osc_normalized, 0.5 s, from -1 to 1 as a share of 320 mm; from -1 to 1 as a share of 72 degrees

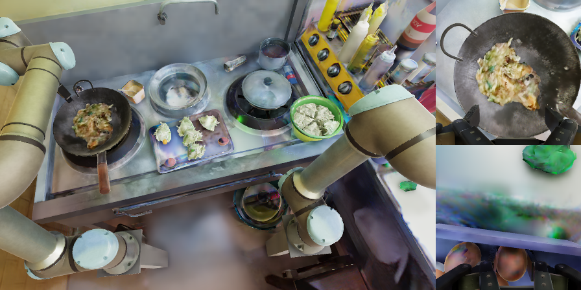R 282 -829 101, 1 -1 -100, -22 97 -1, 41. L 577 549 291, 0 -1 -100, -64 -77 0, 87. Camera -105 -26 1051, 47 -3 -88, -9 -100 -2

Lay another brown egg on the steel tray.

[-0.001, 0.002, 0.174, 0.000, 0.000, 0.000, 0.97, 0.000, 0.000, 0.000, 0.000, 0.000, 0.000, -1.00]
